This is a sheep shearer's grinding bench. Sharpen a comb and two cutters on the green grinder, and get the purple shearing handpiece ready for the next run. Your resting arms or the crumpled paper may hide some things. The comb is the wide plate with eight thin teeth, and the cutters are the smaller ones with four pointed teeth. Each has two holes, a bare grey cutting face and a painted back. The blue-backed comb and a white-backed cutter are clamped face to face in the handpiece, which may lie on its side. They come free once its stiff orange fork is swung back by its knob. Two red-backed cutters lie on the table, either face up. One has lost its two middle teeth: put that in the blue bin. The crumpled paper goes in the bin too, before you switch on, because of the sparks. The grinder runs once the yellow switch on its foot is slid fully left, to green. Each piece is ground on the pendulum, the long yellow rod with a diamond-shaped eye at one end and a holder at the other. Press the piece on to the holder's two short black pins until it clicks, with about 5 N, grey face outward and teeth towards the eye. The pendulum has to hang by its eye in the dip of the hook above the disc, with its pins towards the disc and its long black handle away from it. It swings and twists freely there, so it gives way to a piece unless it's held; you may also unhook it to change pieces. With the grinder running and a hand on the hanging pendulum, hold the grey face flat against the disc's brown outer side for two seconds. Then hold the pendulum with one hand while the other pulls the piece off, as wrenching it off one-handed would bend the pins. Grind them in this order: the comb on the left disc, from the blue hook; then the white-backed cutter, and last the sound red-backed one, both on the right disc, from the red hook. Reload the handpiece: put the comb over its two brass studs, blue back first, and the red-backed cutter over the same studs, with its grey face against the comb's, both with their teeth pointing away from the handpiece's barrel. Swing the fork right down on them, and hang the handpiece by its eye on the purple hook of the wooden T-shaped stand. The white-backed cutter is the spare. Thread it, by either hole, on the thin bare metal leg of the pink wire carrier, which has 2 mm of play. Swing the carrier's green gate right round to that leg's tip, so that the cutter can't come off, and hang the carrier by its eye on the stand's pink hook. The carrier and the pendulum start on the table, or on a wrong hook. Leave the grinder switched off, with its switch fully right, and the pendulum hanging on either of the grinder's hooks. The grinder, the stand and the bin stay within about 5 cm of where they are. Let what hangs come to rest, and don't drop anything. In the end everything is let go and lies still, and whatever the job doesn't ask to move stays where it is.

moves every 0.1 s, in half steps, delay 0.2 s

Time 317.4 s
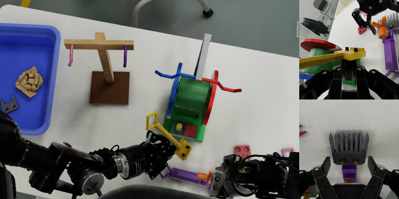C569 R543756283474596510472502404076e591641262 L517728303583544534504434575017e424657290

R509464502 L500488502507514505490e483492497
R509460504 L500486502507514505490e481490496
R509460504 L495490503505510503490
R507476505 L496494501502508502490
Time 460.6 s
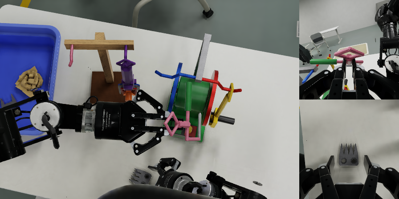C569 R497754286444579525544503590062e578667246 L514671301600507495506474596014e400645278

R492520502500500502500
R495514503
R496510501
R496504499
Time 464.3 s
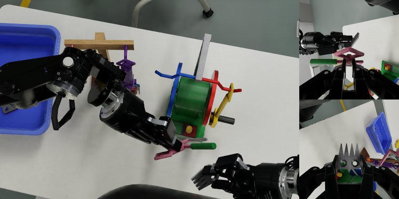C569 R533695280427567516446430548046e617618234 L512675291568565466562424480014e412627294

R520440500535470489490 L498498498540530508490
R502460508525476491490 L500500498534526505490
R487472519521482494490 L500502498530524506490
R477494525514488497490 L502502498523518503490e520462506
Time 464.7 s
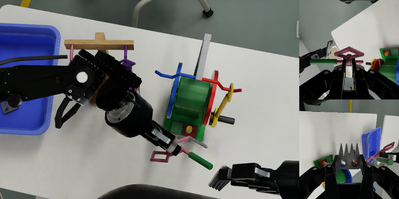C569 R537682279429569516432428514046e619610226 L512675290557578473558439445014e416619297

R472506532508492500490 L504500497519516502490e517458505
R477510529 L501496504515510503490
R482510520 L502496502511506502490
R490504510 L500500500504504501490
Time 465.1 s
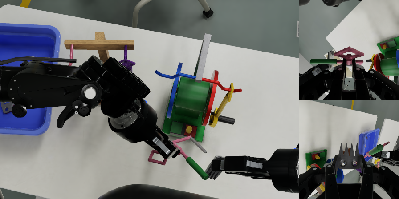C569 R534681284430569516430429503046e618611231 L512676289551583479552450430014e419614298

R496500503 L502502500
hold
Le502492500
Le502492500
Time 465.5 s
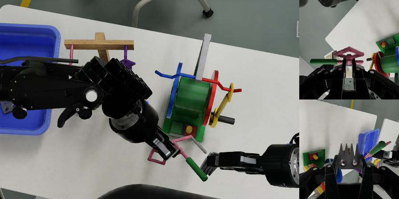C569 R532682286429569516430428502046e617612234 L512676289550584480551453428014e420612299

L503498504
hold
hold
hold
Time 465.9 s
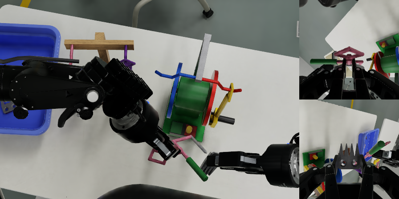C569 R532682286429569516430428502046e617612234 L512676289550584480551453428014e420612299

R496502501
R490504500
R485504497
R489502496
R495500497
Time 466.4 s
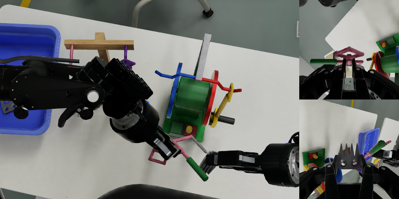C569 R531682287430569517430429502046e617613234 L512676289550584480551453428014e420612299

hold
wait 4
R498502500
R496502503
R497502507
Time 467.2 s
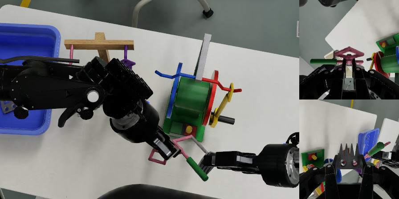C569 R530682286429569516430428502046e617613235 L512676289550584480551453428014e420612299

R498504509
R496506511
R496506511
R496506511
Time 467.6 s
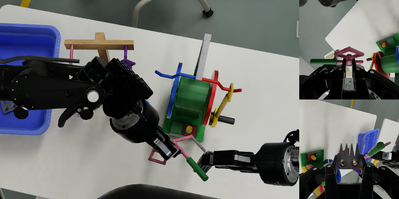C569 R529683287429569516430428502046e616613236 L512676289550584480551453428014e420612299

R494506511
R492506512
R500500500 L501498496
R500500500 L501496496
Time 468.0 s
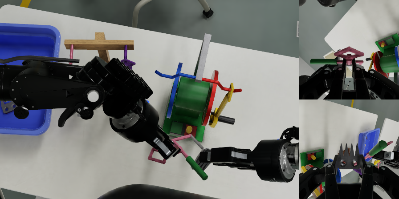C569 R529684289430569516430429502046e616614238 L512676290550585481551454428014e420612299

L501496496
hold
R497500507
R496498509
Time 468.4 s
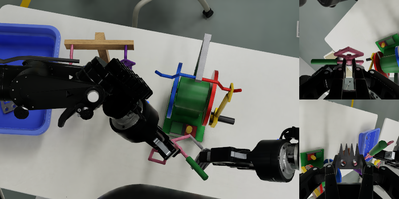C569 R529684289430569516430429502046e615614238 L512676290550585480551453428014e420612299

R494500511
R492502512 L503498495
R490502512 L503498495
R500500500500500500490 L503498495
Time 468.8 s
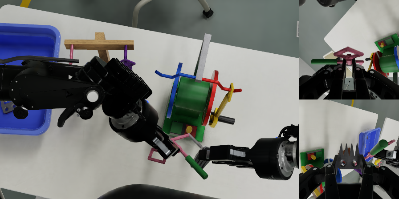C569 R528685290430570516430429502046e615615239 L511676290549585481551454428014e420611299

R500500500
hold
hold
hold
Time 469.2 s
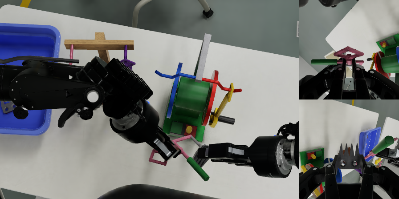C569 R528686291430570516430429502046e615615240 L512676289550584480550453428014e420612299

hold
R498500502
R499502504
R495504507
R494506509
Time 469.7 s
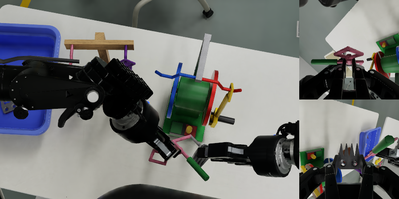C569 R528686291430570516430429502046e614615241 L512676289550584480550453428014e420612299

R494508511
R495504507
hold
hold
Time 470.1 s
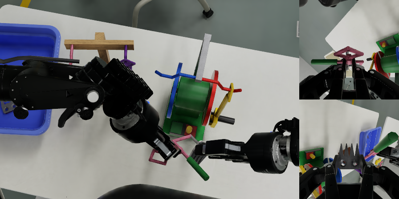C569 R527687293430570516430429502046e614616242 L512676289550584480551453428014e420612299

hold
R500500500500500500516
R500500500500500500516
R500500500500500500514
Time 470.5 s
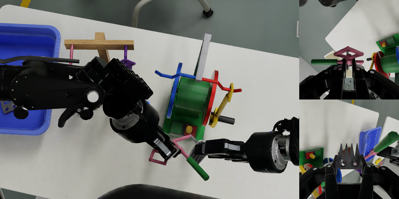C569 R527687293430570516430429502046e614616243 L512676289550584480551453428014e420612299

hold
hold
hold
hold
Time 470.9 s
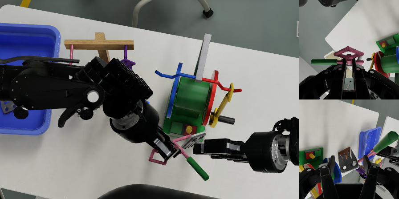C569 R527687293430570516430429502060e614616243 L512676289550584480551453428014e420612299

R507496494
R515488491
R525478485 L500502498498498498490
R531470482 L500506498496496499490
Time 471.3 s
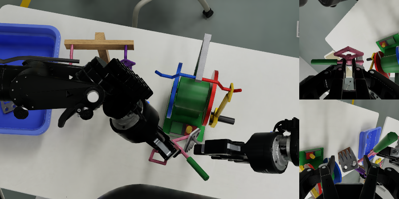C569 R527686292430570516430429502060e614616242 L512676289550584480551453428014e420612299

R534468479 L499512496492492500490e497492496
R535468481 L499514494489490498490e497494496
R520480490 L500506500495494497490
R508492498
